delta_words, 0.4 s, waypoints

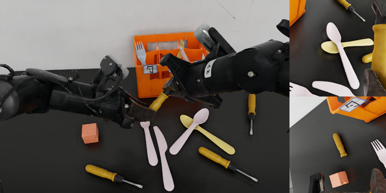R 41 385 361, -49 71 51, 72 66 -22, 12. L -11 425 327, 85 51 15, 37 -36 -86, 17. Camera 557, -3 75 66, 100 4 0

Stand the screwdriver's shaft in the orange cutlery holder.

R right 57 up 57 away 72 tipaway 8 ccw 5 tipright 7 close 12 L right 1 up 1 away 2 tipaway 0 close 17
